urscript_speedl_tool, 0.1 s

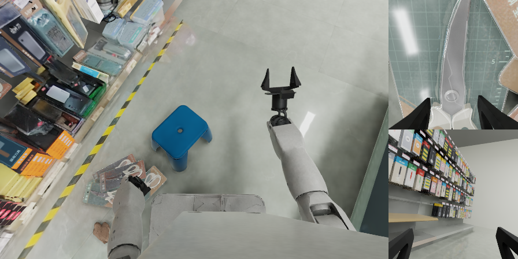R 338 630 474, -7 -54 84, 99 -14 -1, 89. L -283 1096 55, 0 100 -2, -73 1 69, 50. Base. Camera 1156, 0 94 34, 100 0 0

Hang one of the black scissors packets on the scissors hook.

speedl(in_tool([0.000, 0.000, 0.000, 0.00, 0.00, 0.00]), a=5) # right
rq_move(3) # right
speedl(in_tool([0.010, -0.006, -0.003, 0.00, 0.00, 0.00]), a=5) # left
rq_move(153) # left
set_base([0.000, 0.000, 0.00])
